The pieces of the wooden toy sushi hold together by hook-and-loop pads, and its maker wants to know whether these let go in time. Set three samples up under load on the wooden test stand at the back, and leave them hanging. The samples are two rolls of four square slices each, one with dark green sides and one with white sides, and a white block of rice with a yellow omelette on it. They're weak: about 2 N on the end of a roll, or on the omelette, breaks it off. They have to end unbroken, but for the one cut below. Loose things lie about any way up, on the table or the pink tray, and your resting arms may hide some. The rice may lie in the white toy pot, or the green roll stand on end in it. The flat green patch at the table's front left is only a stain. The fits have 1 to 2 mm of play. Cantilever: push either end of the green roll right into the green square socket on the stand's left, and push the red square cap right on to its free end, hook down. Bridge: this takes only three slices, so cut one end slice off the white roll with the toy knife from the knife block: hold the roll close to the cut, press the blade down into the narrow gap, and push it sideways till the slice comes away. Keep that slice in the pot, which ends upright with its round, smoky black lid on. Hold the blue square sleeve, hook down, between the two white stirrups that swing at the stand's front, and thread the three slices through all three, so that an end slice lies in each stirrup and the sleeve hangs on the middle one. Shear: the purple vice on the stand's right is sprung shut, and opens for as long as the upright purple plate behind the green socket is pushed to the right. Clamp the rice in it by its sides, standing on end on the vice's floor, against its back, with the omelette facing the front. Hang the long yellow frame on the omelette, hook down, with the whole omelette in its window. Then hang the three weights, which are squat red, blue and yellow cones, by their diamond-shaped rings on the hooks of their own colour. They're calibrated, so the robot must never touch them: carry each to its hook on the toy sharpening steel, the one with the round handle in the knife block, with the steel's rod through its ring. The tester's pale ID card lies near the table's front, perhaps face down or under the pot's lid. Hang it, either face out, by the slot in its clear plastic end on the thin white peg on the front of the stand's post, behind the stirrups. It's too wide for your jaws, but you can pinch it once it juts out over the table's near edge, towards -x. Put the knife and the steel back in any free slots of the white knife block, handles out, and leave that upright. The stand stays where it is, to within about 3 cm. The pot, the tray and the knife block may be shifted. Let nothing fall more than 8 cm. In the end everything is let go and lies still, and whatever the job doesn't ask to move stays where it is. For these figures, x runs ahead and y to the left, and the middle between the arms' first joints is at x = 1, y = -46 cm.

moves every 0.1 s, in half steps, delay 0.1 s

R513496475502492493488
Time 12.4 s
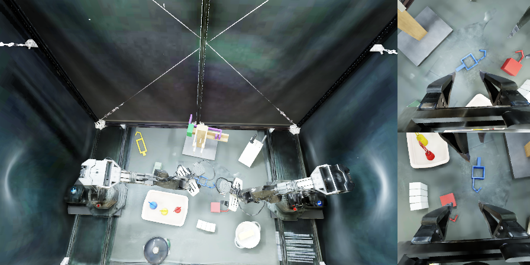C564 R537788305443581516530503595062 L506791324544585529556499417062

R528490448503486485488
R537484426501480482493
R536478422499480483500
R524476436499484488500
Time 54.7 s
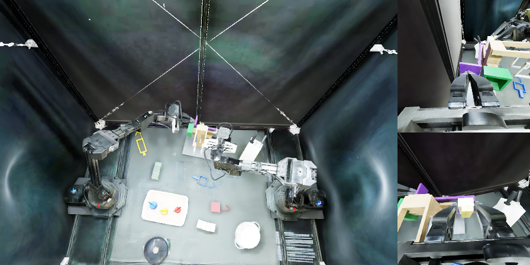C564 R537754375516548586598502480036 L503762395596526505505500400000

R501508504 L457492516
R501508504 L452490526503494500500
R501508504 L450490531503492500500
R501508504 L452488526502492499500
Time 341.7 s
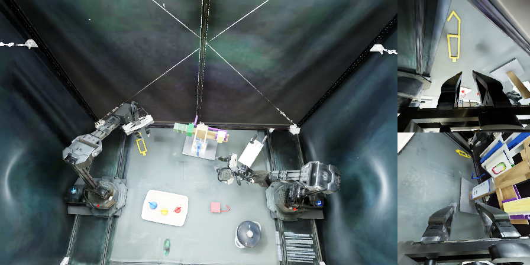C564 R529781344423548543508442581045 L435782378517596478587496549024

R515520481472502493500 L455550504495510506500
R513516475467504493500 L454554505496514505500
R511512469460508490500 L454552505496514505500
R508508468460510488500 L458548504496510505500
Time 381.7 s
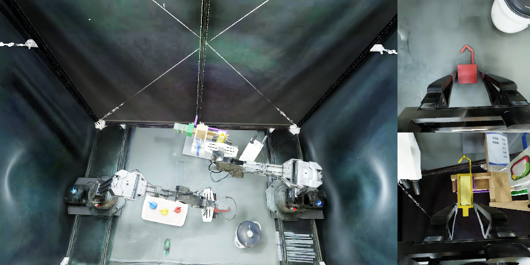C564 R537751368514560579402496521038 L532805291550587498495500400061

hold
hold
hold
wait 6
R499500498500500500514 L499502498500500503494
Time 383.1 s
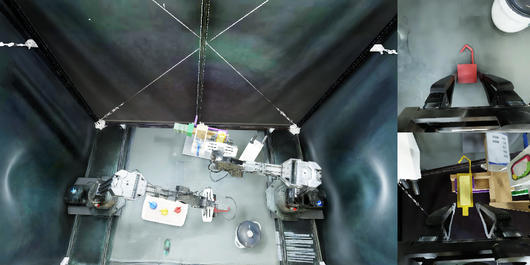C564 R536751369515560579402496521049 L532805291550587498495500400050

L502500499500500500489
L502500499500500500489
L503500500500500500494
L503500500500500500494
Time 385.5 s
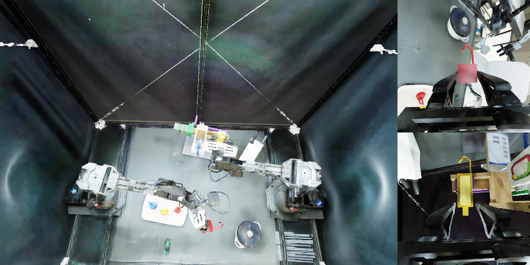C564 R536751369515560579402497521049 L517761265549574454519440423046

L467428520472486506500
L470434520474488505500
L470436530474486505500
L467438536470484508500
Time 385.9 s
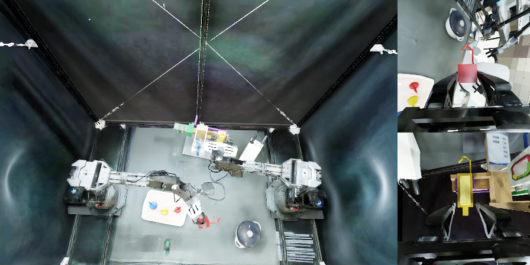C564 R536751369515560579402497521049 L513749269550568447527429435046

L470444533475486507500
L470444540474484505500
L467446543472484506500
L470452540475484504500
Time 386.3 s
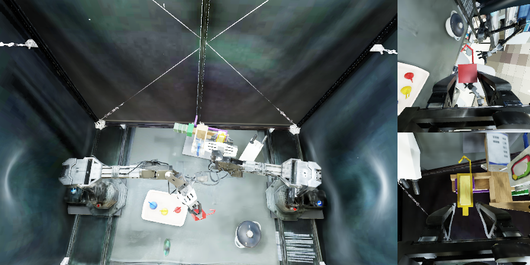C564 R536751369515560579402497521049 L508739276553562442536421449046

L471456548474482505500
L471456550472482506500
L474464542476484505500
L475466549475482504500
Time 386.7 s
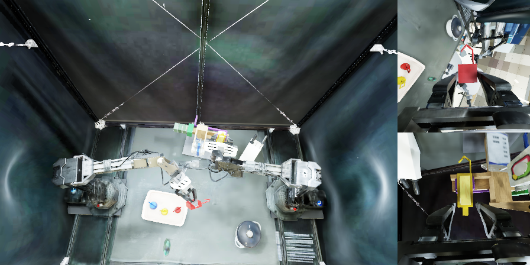C564 R536751369515560579402497521049 L503731285559554440543416466046

L472466552472480503500
L477472545477482503500
R497488487 L476474551475480504500
R496472475 L474474555471480505500
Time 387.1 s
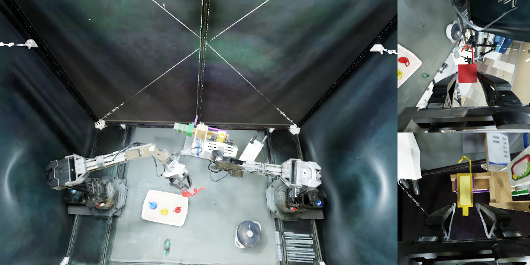C564 R537751369515560579402497521049 L499726294565548441548414483046

R493472475 L481480545475484504500
R491464469501500504500 L479482551475480504500
R492454466502500506500 L476482554471478505500
R492460473502500506500 L480486543477484503500
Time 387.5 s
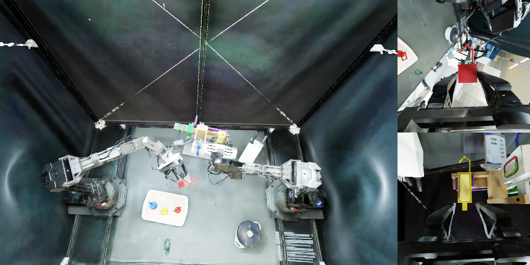C564 R535747365516559579402498522049 L495722304571541443551414502046

R481458475502500516500 L479488551475482504500
R471454475504500525500 L475488557470480503500
R474462479504498522500 L480492546477484503500
R464462480506498528500 L477494553476482501500
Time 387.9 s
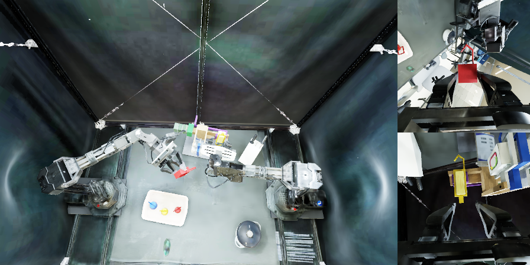C564 R532742361512559580403491521049 L491719314577535447551416520046

R455458481508500537500 L475494557470480503500
R462462484506498531500 L480496546475484504500
R455466484506498531500 L477500553474482502500
R445466484507498535500 L473500556471482502500
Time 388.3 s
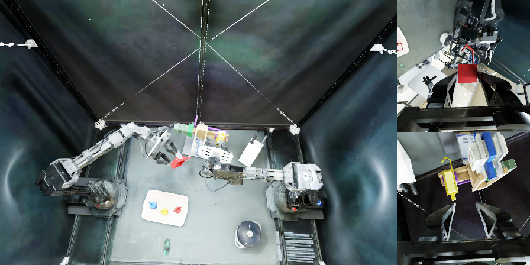C564 R525737358502558582405475520049 L487718324583530453549421537046

R452472486506498531500 L476502551476484501500
R446478486506496531500 L474506555474484502500
R439478486506498534500 L471510558471482505500
R447478490505498529500 L475510552472484503500
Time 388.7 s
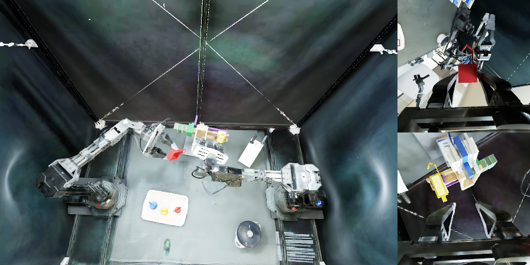C564 R517733356491554584411457518049 L483718333587525458546428552046

R446482489506498531500 L474516558472484503500
R441482489507498535500 L472524562469484506500
R447484490506498531500 L473524556471484505500
R446486491506496531500 L471528560471484505500
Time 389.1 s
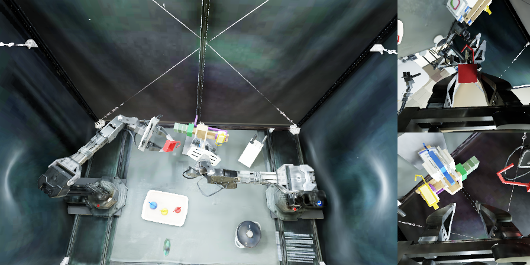C564 R507731355481549585420442516049 L477720343591523465541437566046

R444488493506498534500 L469534562469484506500
R450490493506498531500 L471532558472486506500
R448494495504498532500 L471538558470486508500
R446498496506498534500 L471544558470486510500
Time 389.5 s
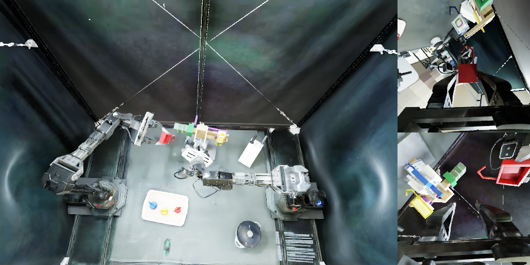C564 R499731354473542587431429513049 L472725354593522471536449578046

R451500495504498532500 L473544556472486509500
R452506496506498534500 L474550555473486511500
R452512499505498536500 L475554557471486512500
R454512500504498532500 L479552551474488512500
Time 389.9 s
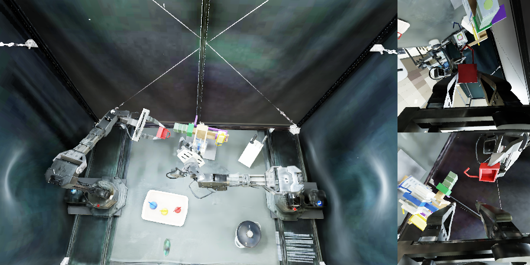C564 R490733354466534588445417511049 L467732363594525477531464588046

R460520503503500530500 L483556553475488514500
R462528506503500533500 L488558557477488515500
R468526507504500532500 L493554553478490514500
R470532510505498529500 L499558551481490515500
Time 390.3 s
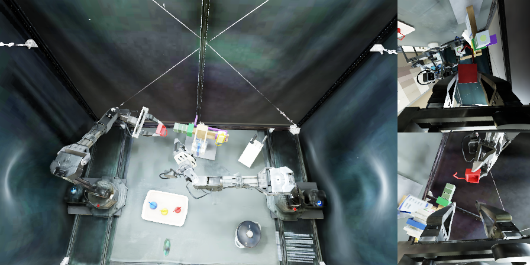C564 R483738355460525588461408509049 L464742372593531480527479594046

R477542515502500529500 L506562554483490518500
R482540516503500523500 L508556547485492517500
R489540521501500522500 L516550541487494515500
R491538522501500522500 L523546533488496514500
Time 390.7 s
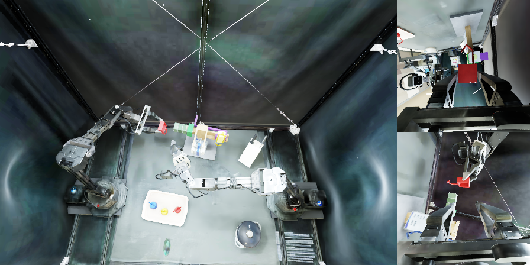C564 R478745356456517588477403507049 L464752381590540484522490597046

R496532521501500517500 L527540525491498512500
R497528520501500514500 L528532517494500509500
R498526517501500514500 L525526513495500506500
R499522516501500514500 L524522512494500505500
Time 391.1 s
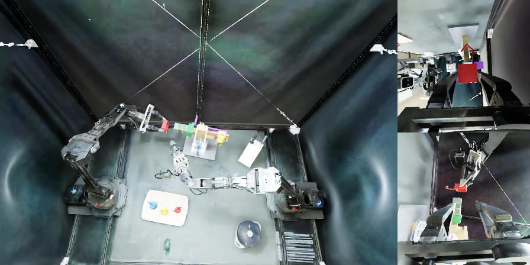C564 R475751358454512588486401506049 L466759386587546485520496598046

R502518516501500512500 L522518509495500504500
R504510512499502508500 L518512507
R506508511499502508500 L513506500
R504508512499502508500 L510502500
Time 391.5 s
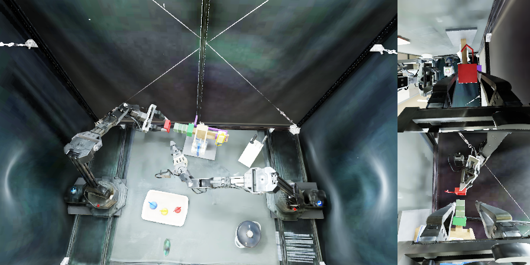C564 R474755360452509588491401505049 L468762388586549485519497598046

R504508512500500510500 L510500497
R507512515500500510500 L509500496
R507506512499502508500 L509498496
R507502510 L509498496
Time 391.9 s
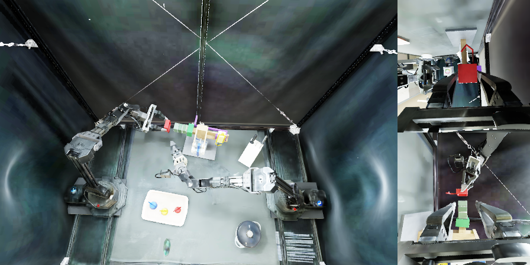C564 R474757360451507587495400505049 L468762388586549485519497598046

R508496507 L509498496
R508494507 L509500496
R506492505 L509500496
R505494506 L506498498
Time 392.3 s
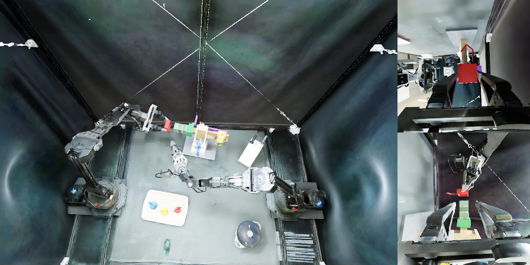C564 R474758361452507587496400505049 L469762388586548484519498598046

R504494505
R504494505
R504494502
R504494502
R504494502
R504494502
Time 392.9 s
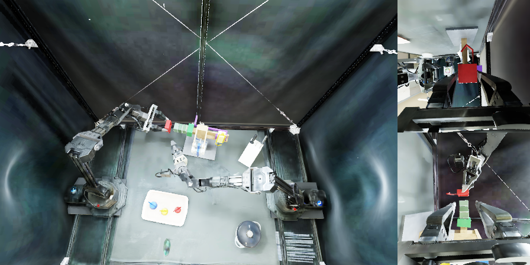C564 R474758361452507588496400506049 L470762387586548484519498598046

R504494502
R502494503
R502494503
R503494500
R503494500
R503494500
R500492500
R500492500
R500492500 L507500500
R500492500 L515500496498500501500
R500492500 L513500497
R500492500 L513498497
R500492500 L513498500500502500500
R500494500 L513498500
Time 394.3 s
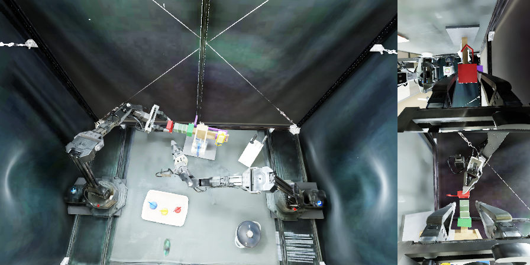C564 R475758362452507588496400506049 L472762387586548483520499598046

R500494500 L514498499499502498500
R500494500 L514498499
R500494500 L512500499
R500494500 L506500498
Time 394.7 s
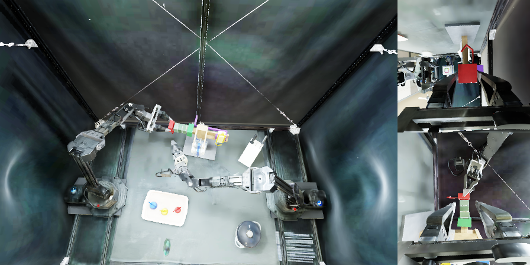C564 R475758362452507588496400506049 L474762387586547482521500598046

R500494500
R500494500
R500494500
R500494500
R500496500
R500496500
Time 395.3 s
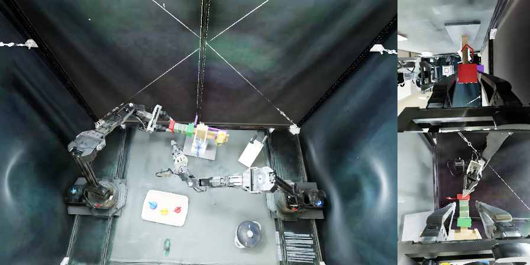C564 R475758362452507588497400506049 L475762387586547482521500598046

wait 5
L502500499498498501500
L503498498498496501500
L508496497
L510496493
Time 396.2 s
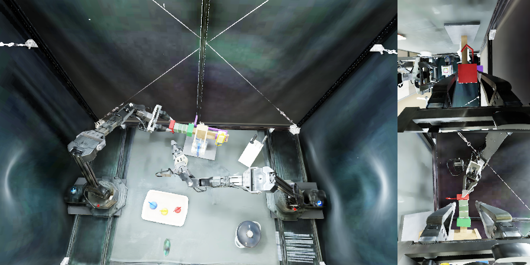C564 R475758362452507588497400506049 L475762387586548483519500598047

L511496491
L511496491
L511494491
L510494490
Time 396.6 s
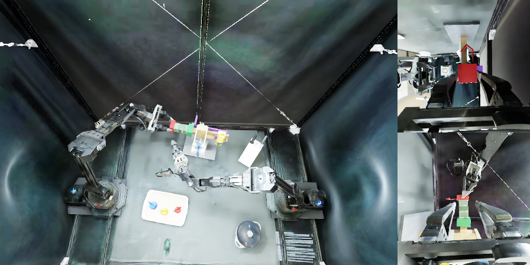C564 R475758362452507588497400506049 L476762387586548484518501598047

L510494490
L510494490
L510494490
L510494490
L510494490
L510496490
L508498491
L508498491
L509498488
L509498488
L509498488
L509498488
L507498490
L508498491
L508498491
L507500492
L507500492
L507500492
L507500492
L507498492
L507498492
L507498492
L507498492
L507498492
L507498492
L504498495
L500500497
L498500497500500500500
L496500498
L494500495
L491500492500502503500
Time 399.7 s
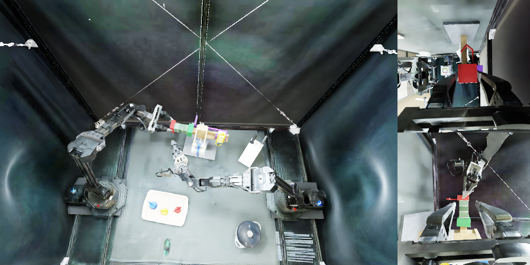C564 R475758362452507588497400506049 L476761387586548484518500598047

L494500495
L494502495
L493502498
L493502498
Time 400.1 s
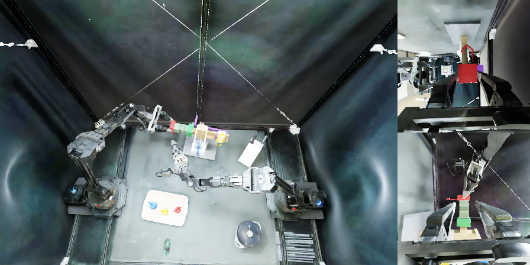C564 R475758362452507588497400506049 L476761386586548484518500598047

L493502498
L493504498
L493502498
L493502500
L494502502
L494502502
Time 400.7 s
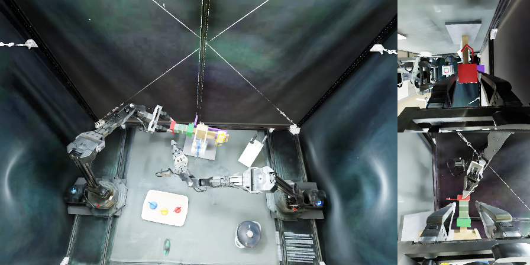C564 R475758362452507588497400506049 L476761386586549483519500598047

L494502502
L494502502
L494502502
L492502506
L490502510
L490502510
L490502510
L490502510
L489500509
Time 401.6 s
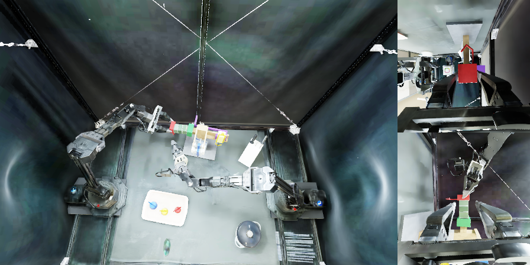C564 R475758362452507588497400506049 L476761385585549482520501598047

L489500509
L490502510
L490502510
L490502510
L490502510
L490502510
L489500509
L492500506
L493502508
L495502506
L494500505
L494500505
L495502506
L495502506
L494500505
L494500505
L495502506
L495502506
L494500505
L494500505
L495502504
L496500501
L496500498
L498498497
L502500496
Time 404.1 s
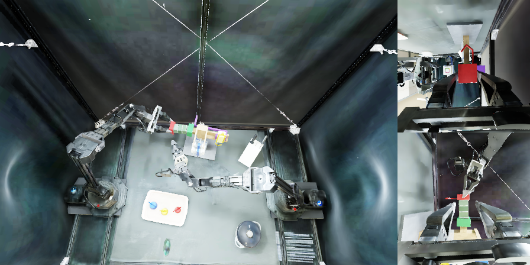C564 R475758362452507588497400506049 L475761385585549482520501598047

L502500496
L505500496
L507500492
L506500495
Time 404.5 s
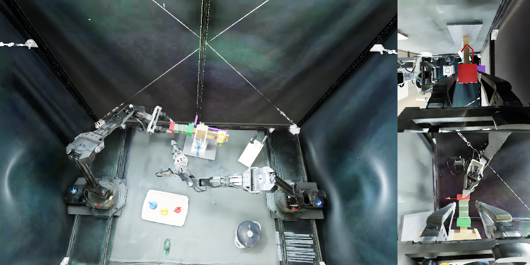C564 R475758362452507588497400506049 L475761384585549483519501598047

L503500498
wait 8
L503498500
L507498502
L510498503
L511500504
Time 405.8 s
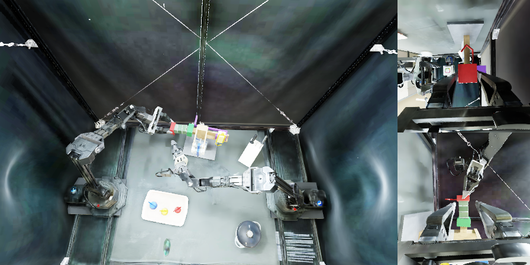C564 R475758362452507588497400506049 L476761384585549483519501598047

L512498506
L515498506
L516498508
L516500508
